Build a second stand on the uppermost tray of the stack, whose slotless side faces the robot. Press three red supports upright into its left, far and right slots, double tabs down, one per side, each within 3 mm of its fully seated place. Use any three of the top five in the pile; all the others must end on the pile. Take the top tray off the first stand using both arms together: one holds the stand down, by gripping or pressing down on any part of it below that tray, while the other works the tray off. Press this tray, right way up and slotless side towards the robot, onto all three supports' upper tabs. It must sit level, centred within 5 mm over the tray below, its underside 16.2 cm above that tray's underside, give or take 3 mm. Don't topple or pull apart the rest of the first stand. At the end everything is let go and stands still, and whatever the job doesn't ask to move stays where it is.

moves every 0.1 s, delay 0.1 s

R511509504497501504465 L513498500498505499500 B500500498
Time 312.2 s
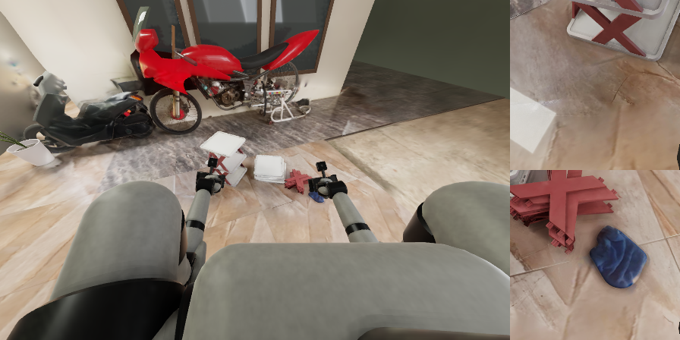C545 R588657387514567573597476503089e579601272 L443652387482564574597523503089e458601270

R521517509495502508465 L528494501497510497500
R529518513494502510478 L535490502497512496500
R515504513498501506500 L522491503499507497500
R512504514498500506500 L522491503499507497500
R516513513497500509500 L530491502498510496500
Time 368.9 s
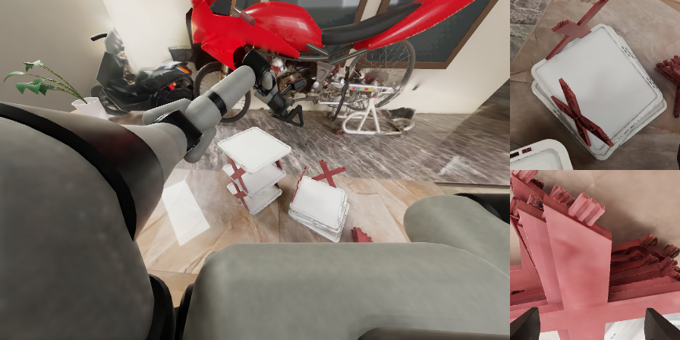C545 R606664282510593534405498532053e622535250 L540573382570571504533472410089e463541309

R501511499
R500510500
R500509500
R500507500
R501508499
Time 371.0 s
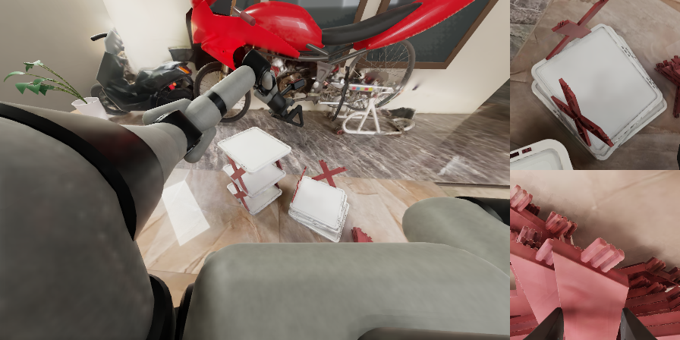C545 R606670282510593534405498533030e623541249 L540573382570571504533472410089e463541309

R500501500500500500514
hold
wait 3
R499503498499500500500
R499504495498500500500
R500504493
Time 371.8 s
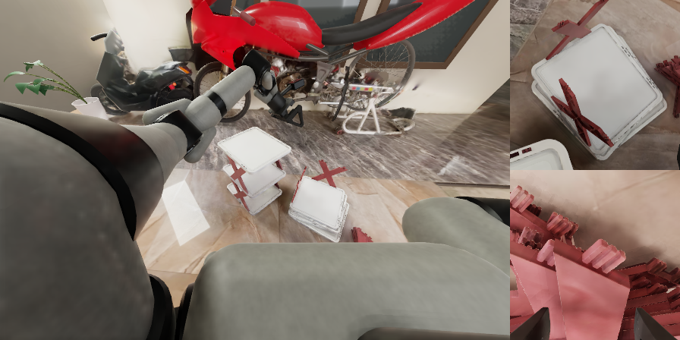C545 R607670281511594534405499533043e623541249 L540573382570571504533472410089e463541309

R500504495
R500503497
R499502498499500500460
R499501499499500500460
R498501499499500500471
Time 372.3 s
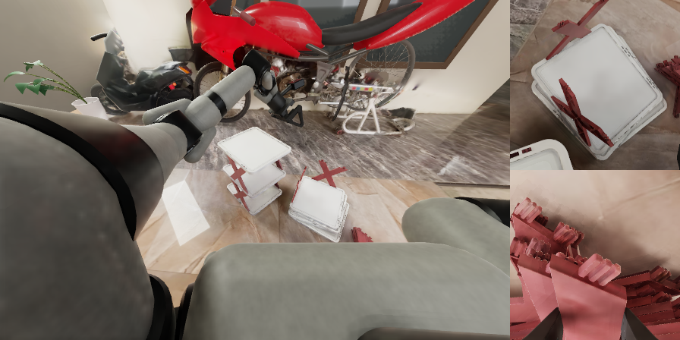C545 R607671280511594533406500533029e623541249 L540573382570571504533472410089e463541309

R499502498499500500472
R499502499499500500472
R499502499
R499502499
R498502499
R498501499
R499501499
R499502499
R499502498
R499502499
R499492499
R498483499
R499466500499500501490
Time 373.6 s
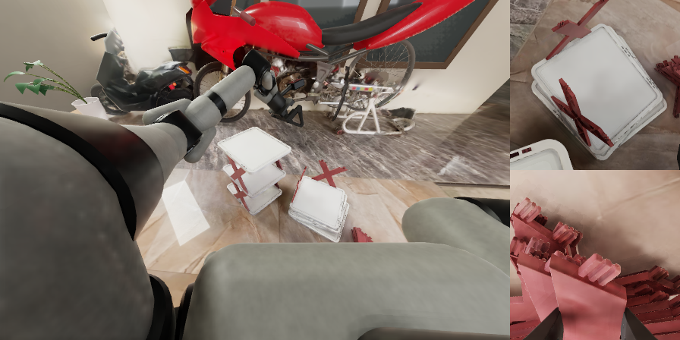C545 R606668279510594531405500532029e622537249 L540573382570571504533472410089e463541309

R501455503498501502490
R499459509495500507490
R497470510491500511490
R495477510489501514490
R493478512489501515490
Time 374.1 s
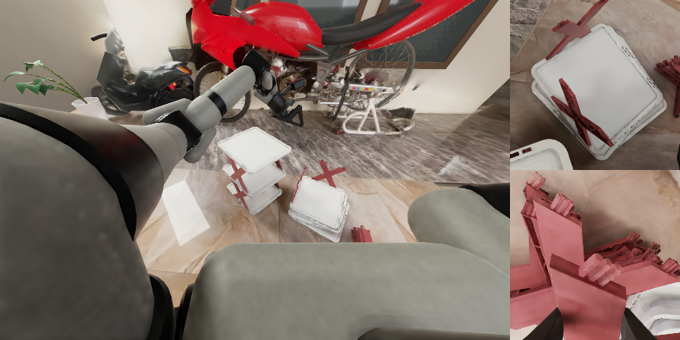C545 R604652280497598518407491535029e620521252 L540573382570571504533472410089e463541309

R493479512488502515490
R496480512488503514490
R494481514489504514490
R492482513488505515490e504510498
R490482514488507515490
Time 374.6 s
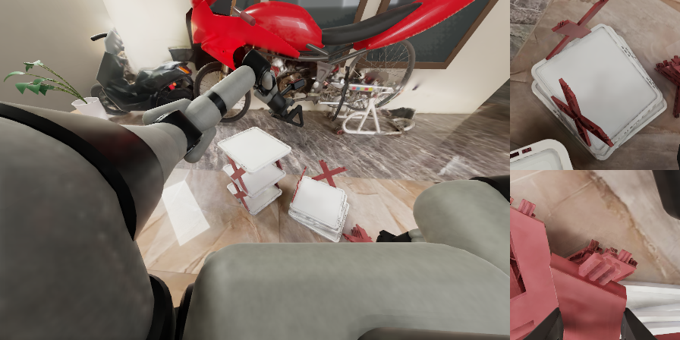C545 R602642285473596495413478544029e620519253 L540573382570571504533472410089e463541309

R492482518489508514490
R493483520490508513490
R494485516489509513490
R493486516489511513490
R494488516490512513490
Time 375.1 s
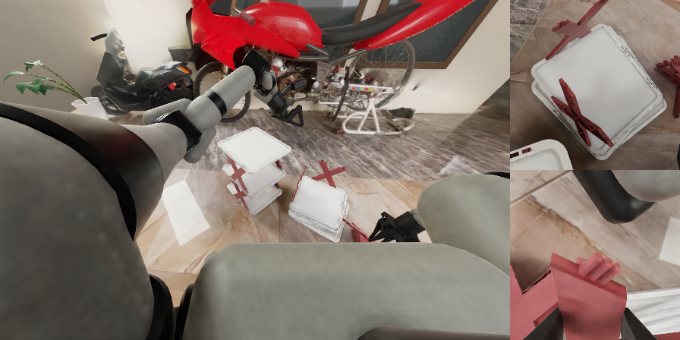C545 R599632294450585484428470562029e622527254 L540573382570571504533472410089e463541309

R495490517491513512490
R495490518492513512490
R496491520493514511490
R498493522495516511490
R499495522497517511490
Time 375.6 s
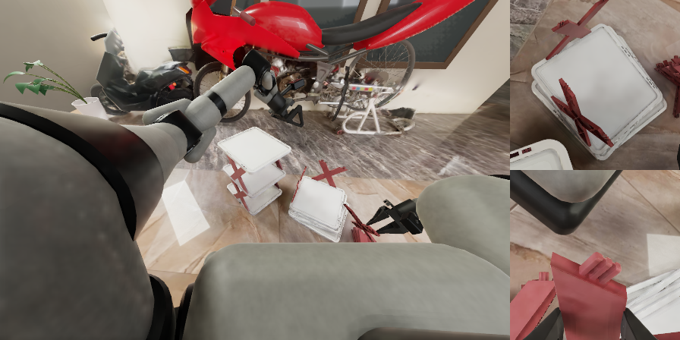C545 R598626304431571489453468582029e623537255 L540573382570571504533472410089e463541309

R500496522498517510490
R501499521499517509490
R502500523500518509490
R503502523502518509490
R503503523504519509490
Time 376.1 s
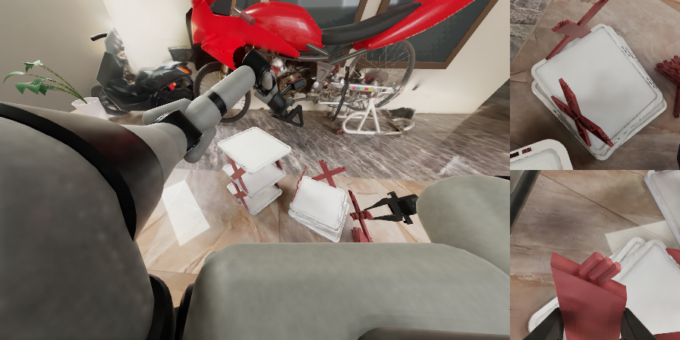C545 R600624315420559511485463591029e623543255 L540573382570571504533472410089e463541309

R505504523506519508490
R506505523507518508490
R506506523508517508490
R505506524509517508490
R507507524510517508490
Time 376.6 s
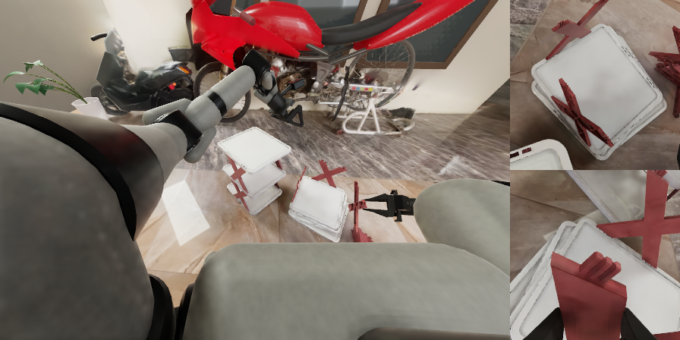C545 R603626327421545542518451585029e622550254 L540573382570571504533472410089e463541309

R508508522511516508490
R506512519511514507490
R503512515509511506490
R501508509506507505490
R500508504503503503490
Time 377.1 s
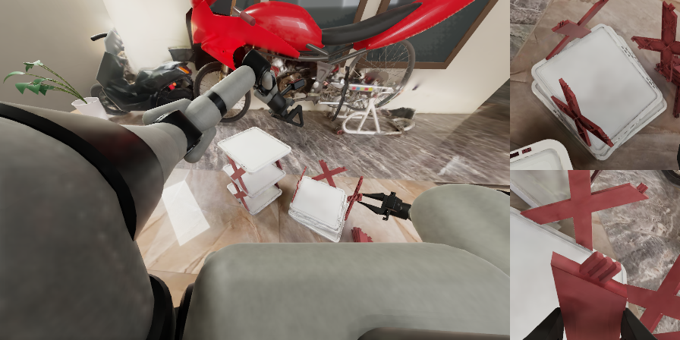C545 R606631335429530564540442571029e620562253 L540573382570571504533472410089e463541309

R500509502
R499509501
R498509500
R499508500
R498508501
